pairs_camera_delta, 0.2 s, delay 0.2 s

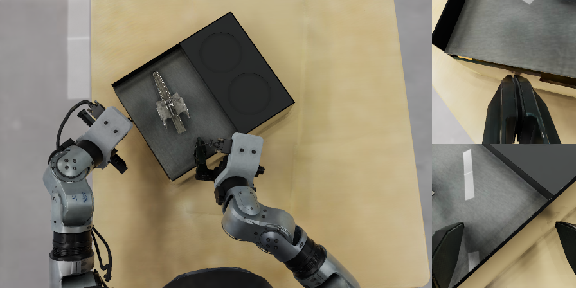R 11 3 815, -18 -63 75, 93 15 34, 78. L -162 -38 830, 43 -49 76, 72 70 5, 0. Camera 859, 0 -19 -98

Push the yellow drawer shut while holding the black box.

R: position x=+2 y=+6 z=+5 rotation rx=-1.9 ry=+1.0 rz=-0.3 grip=-1 | L: position x=-15 y=-6 z=-19 rotation rx=-2.0 ry=-1.4 rz=-2.2
